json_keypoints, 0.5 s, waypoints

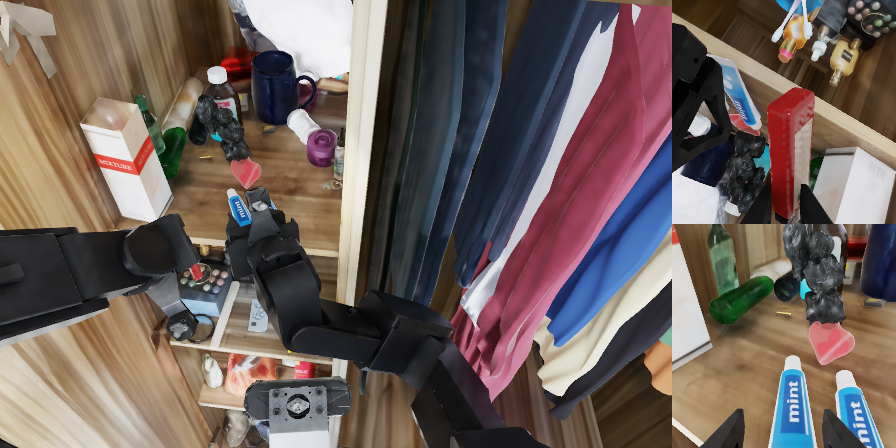R 423 81 449, 90 40 -16, 40 -91 -3, 39. L 344 158 481, 72 -17 -67, -17 90 -40, 14. Camera -70 -10 983, 66 -6 -75, -6 -100 3
{"right": {"points": [314.9, 32.7, 467.8, 411.2, 108.0, 449.8, 435.0, 54.3, 448.3]}, "left": {"points": [257.6, 178.1, 561.7, 341.2, 173.3, 474.1, 346.8, 142.7, 487.7]}}

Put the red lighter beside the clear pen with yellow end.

{"right": {"points": [254.8, -14.3, 458.6, 333.9, 80.9, 458.3, 368.4, 33.1, 445.1]}, "left": {"points": [257.5, 178.1, 561.4, 342.3, 166.9, 476.7, 345.6, 148.9, 484.8]}}
